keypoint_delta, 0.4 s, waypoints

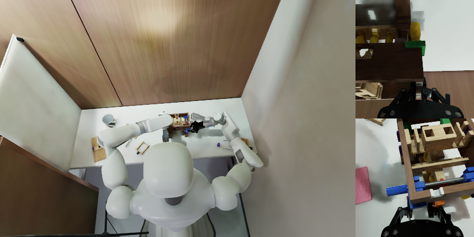R 59 1211 653, -77 64 8, 9 -2 100, 25. L -117 1158 689, -4 86 50, -100 -2 -6, 8. Camera 1298, -2 85 52, 100 3 0

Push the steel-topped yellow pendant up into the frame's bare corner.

R503506498501503494502503503 L500500500508500500491500499
